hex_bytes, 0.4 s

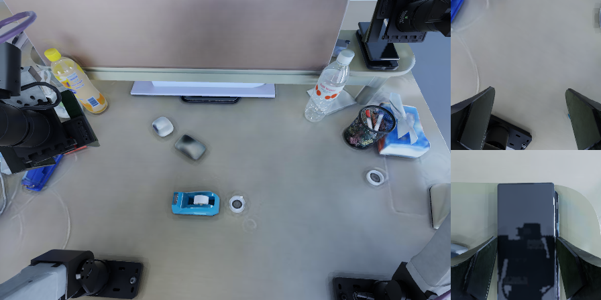R 404 373 533, 5 56 83, 100 -1 -6, 72. L -327 369 199, -23 86 45, 90 1 44, 87. Camera 554, -3 89 46, 100 3 0

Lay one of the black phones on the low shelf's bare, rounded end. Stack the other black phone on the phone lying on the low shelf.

7F77FE8037FC7FD80D508800800800800800800000
